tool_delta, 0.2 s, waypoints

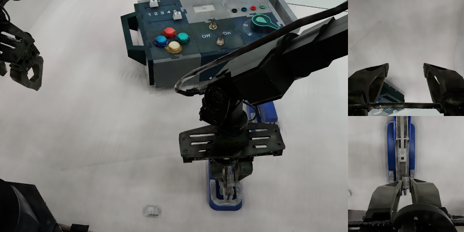R 96 518 264, 13 99 -7, 99 -13 0, 11. L -258 404 390, 7 98 17, -90 -2 44, 68. Camera 567, 0 80 61, 100 0 0

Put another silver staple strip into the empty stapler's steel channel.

R498499503499500500495 L501500500499500500500
